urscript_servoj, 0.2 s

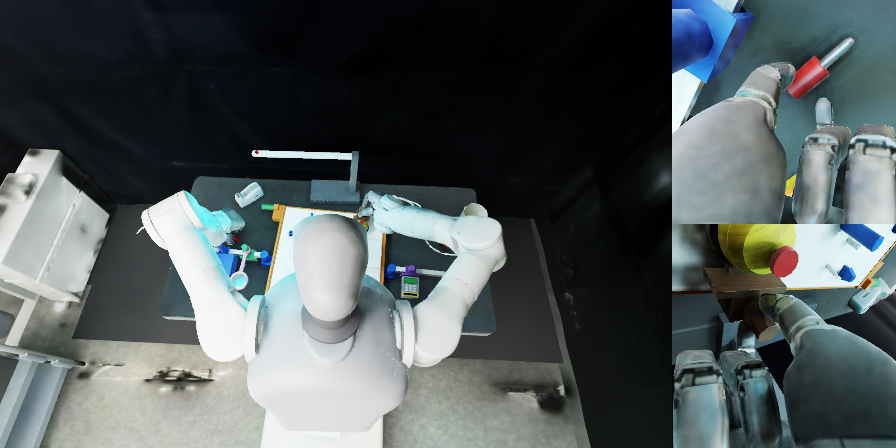R joints 99 -38 -32 89 -51 -16 -34, 524 -102 92, 2 40 -92, -91 38 14, 17, tips -43 -84 197, -42 -110 197, -24 -78 97, -3 -79 92, 16 -86 81. L joints 119 -32 -91 87 -78 -27 -4, 436 385 33, -3 30 -95, 96 -25 -11, 34, tips -47 77 195, -45 120 195, -24 80 99, -4 81 93, 14 86 82. Camera -173 -13 1281, 47 1 -88, 2 -100 1
servoj([1.7280, -0.6613, -0.5516, 1.5579, -0.8843, -0.2761, -0.5895]) # right
rq_move(209) # right
set_thumb([-0.043, -0.084, 0.197]) # right
set_index([-0.042, -0.110, 0.197]) # right
set_middle([-0.024, -0.078, 0.097]) # right
set_ring([-0.003, -0.079, 0.092]) # right
set_little([0.016, -0.086, 0.081]) # right
servoj([2.0819, -0.5646, -1.5854, 1.5177, -1.3585, -0.4683, -0.0763]) # left
rq_move(163) # left
set_thumb([-0.047, 0.077, 0.195]) # left
set_index([-0.045, 0.120, 0.195]) # left
set_middle([-0.024, 0.080, 0.099]) # left
set_ring([-0.004, 0.081, 0.093]) # left
set_little([0.014, 0.086, 0.082]) # left

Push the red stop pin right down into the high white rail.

servoj([1.8202, -0.7333, -0.6107, 1.6444, -0.8642, -0.2602, -0.5740]) # right
rq_move(255) # right
set_thumb([-0.044, -0.083, 0.197]) # right
set_index([-0.042, -0.109, 0.197]) # right
servoj([2.0179, -0.6048, -1.5448, 1.4467, -1.3252, -0.4950, -0.0007]) # left
rq_move(167) # left
